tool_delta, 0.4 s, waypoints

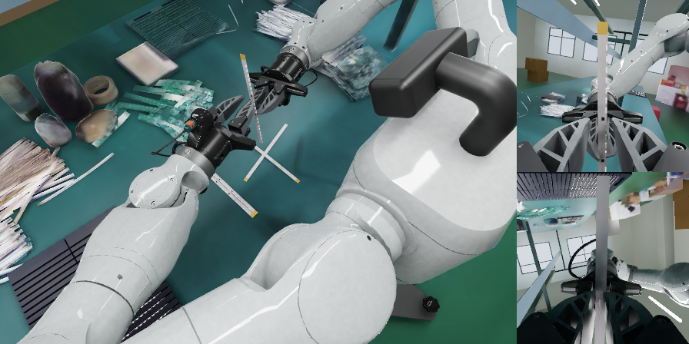R -4 521 472, -50 0 -87, 85 -17 -49, 9. L -27 480 448, 50 0 87, 85 -17 -49, 19. Camera 798, 0 86 51, 100 0 0

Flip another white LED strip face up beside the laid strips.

R500500500500500500491 L502501511500500500499
